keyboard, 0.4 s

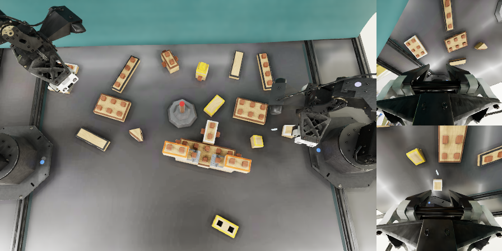R 309 640 205, 0 100 0, 25 0 97, 52. L -314 558 292, 0 100 2, 78 1 -63, 50. Camera 704, 1 96 29, 100 -1 0

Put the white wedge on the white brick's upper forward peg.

R> a1 f18 s5 x1
